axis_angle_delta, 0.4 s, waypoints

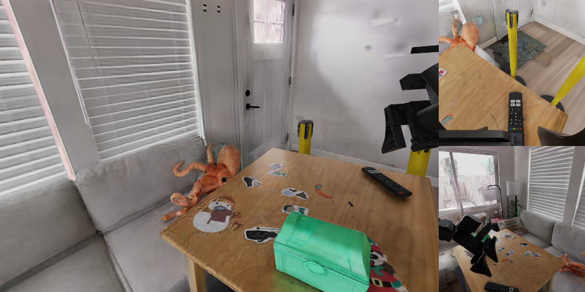R 414 -135 124, 61 -55 -57, -68 -74 -1, 74. Camera 355 521 358, 71 -61 -36, -67 -74 -8

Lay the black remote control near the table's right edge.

position: -0.7 0.0 -0.2; rotation: -0.09 0.95 -0.29 1.6
